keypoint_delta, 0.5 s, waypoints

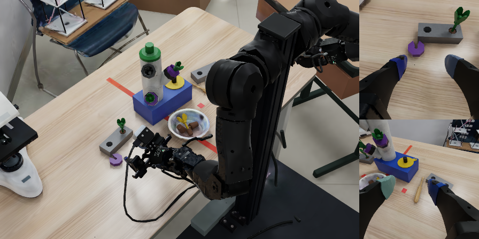R 189 916 1081, -89 30 34, 36 1 93, 49. L -133 1054 818, -72 46 51, 56 -4 82, 56. Camera 1126, 0 74 67, 100 0 0

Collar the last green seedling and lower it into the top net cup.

R500500500498499496501500504 L466533513497511492496504482
